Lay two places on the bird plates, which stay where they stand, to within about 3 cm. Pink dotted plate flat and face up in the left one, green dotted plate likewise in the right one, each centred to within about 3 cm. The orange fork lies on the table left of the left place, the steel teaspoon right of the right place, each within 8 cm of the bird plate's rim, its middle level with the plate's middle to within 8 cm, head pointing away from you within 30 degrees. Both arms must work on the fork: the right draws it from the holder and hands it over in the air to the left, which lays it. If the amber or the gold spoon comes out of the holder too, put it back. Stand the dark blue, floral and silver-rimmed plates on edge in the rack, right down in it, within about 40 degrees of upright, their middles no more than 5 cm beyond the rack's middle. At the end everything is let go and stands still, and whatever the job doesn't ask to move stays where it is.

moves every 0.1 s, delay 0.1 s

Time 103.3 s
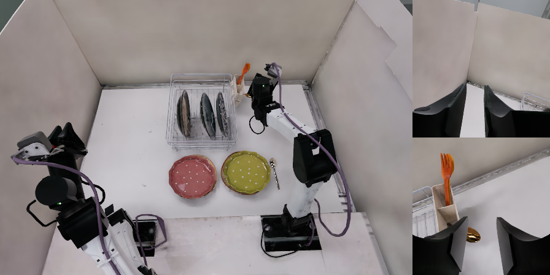C559 R555688432525527593593518469039 L405621334464470588593480531022

R479470571524504501500
R479470566519502502500
R480474561516501502500
R484475544513501502500
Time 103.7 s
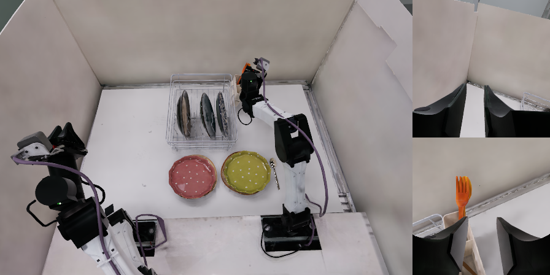C559 R549692452529516594593521468039 L405621334464470588593480531022

R489476531511501501500
R494475516509501500500
R495470509510501500500
R496467505510501501500
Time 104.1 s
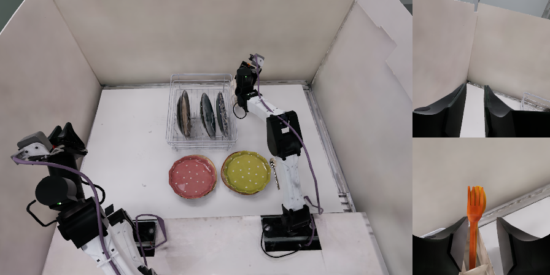C559 R547695461529514595592522468039 L405621334464470588593480531022

R496466505511501501500
R496466505511500501500
R496466505511500501500
R496468505510500501500
